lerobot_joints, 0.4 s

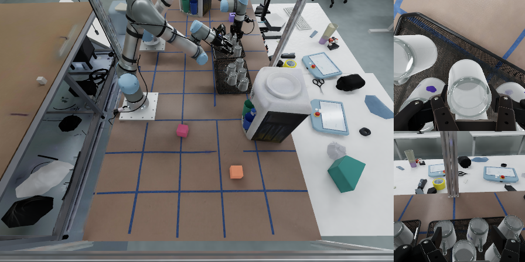R joints 113 -61 107 -192 -110 14, 669 -42 220, 84 -1 -54, -2 -100 -1, 77. L joints -86 -132 -72 -65 90 -30, 750 291 80, 1 0 -100, 55 -84 0, 61. Camera 432 -1123 1004, -2 48 -88, 100 0 -2
{"right_j1.pos": 113.1, "right_j2.pos": -61.4, "right_j3.pos": 107.0, "right_j4.pos": -192.5, "right_j5.pos": -109.9, "right_j6.pos": 13.5, "right_grip.pos": 88, "left_j1.pos": -86.1, "left_j2.pos": -131.7, "left_j3.pos": -71.7, "left_j4.pos": -65.3, "left_j5.pos": 89.8, "left_j6.pos": -29.7, "left_grip.pos": 69}

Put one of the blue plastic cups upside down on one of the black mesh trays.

{"right_j1.pos": 113.3, "right_j2.pos": -61.0, "right_j3.pos": 107.1, "right_j4.pos": -193.0, "right_j5.pos": -111.0, "right_j6.pos": 13.7, "right_grip.pos": 89, "left_j1.pos": -86.0, "left_j2.pos": -132.1, "left_j3.pos": -71.6, "left_j4.pos": -65.3, "left_j5.pos": 89.8, "left_j6.pos": -29.7, "left_grip.pos": 87}
